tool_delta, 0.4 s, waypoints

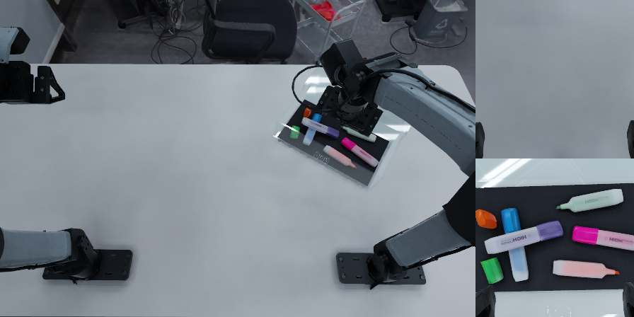R 268 568 424, 25 90 36, 83 -1 -55, 89. L -400 425 371, 2 90 44, 100 -2 0, 98. Camera 733, 0 88 47, 100 0 0

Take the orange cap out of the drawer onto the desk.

R500500512499499500501 L500500500
